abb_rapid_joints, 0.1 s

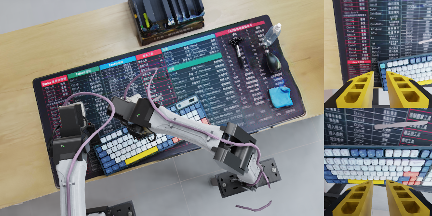R joints 50 112 94 -69 0 40, 242 41 97, 2 3 -100, 18 -98 -2, 20. L joints -8 74 62 -60 -2 -7, 272 220 143, 31 -1 -95, -1 -100 1, 20. Camera 53 43 1223, 21 -7 -98, -28 -96 0
T_ROB_R: MoveAbsJ [50.2,112.1,93.5,-69.3,0.0,39.8], vmax, fine, tool0;
T_ROB_R: g_MoveTo 20.5;
T_ROB_L: MoveAbsJ [-7.6,74.4,61.7,-59.5,-1.9,-7.0], vmax, fine, tool0;
T_ROB_L: g_MoveTo 20.1;

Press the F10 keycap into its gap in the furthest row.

T_ROB_R: MoveAbsJ [50.7,111.0,95.8,-74.9,-0.2,42.5], vmax, fine, tool0;
T_ROB_R: g_MoveTo 19.8;
T_ROB_L: g_MoveTo 19.8;
